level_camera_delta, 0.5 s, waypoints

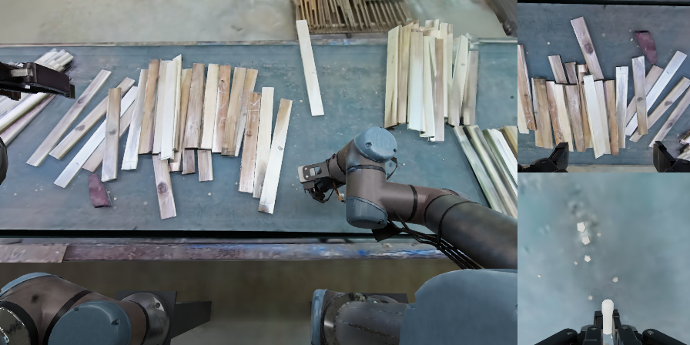R 159 732 299, -24 97 10, -39 0 -92, 12. L -369 336 316, -1 87 48, -100 -1 -1, 88. Camera 767, -1 90 43, 100 1 0

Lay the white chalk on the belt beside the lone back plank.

R500487501501501500488
